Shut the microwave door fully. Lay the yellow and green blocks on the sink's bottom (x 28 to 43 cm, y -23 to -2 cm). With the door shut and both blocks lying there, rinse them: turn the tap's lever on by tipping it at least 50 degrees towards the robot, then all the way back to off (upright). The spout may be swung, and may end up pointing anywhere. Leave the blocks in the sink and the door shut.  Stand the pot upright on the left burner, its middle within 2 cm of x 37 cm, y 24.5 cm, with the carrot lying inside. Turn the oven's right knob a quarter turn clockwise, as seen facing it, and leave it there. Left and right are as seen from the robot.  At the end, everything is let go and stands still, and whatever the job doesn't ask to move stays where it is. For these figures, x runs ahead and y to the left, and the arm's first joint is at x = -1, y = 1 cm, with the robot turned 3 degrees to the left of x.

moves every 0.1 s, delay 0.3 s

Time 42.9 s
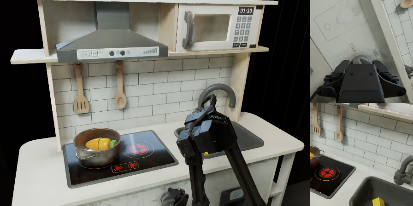C523 R507618377465514592449580468041

R501500500497501506490
hold
hold
R501501499499501501514
R501501499499501501511
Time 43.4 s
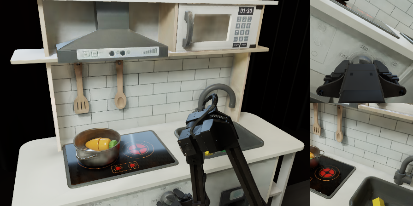C523 R507618377464514592420546462041

R500500500500500500508
hold
hold
hold
R503500491
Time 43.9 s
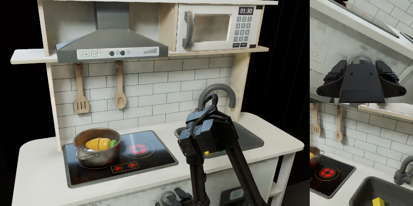C523 R507618377466514593418545463050

R506500485
R504501483
R503500489500497498500
R502498491500497498500
R503497492
R502497491
R502497491499499500500
